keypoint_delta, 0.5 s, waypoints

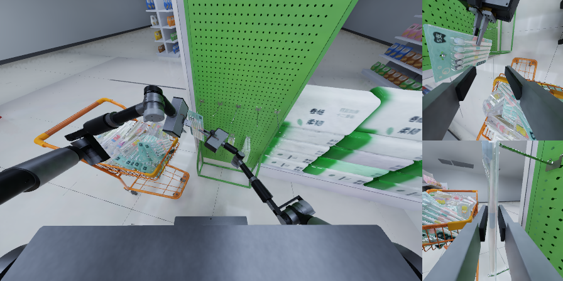R -61 550 549, -82 -17 55, 55 0 83, 11. L -135 439 457, 12 89 44, -22 45 -86, 39. Base. Camera 1358, 0 77 64, 100 0 0

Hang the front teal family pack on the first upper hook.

R501507510506501509493501490 L500500500499502496501498504 B500500500
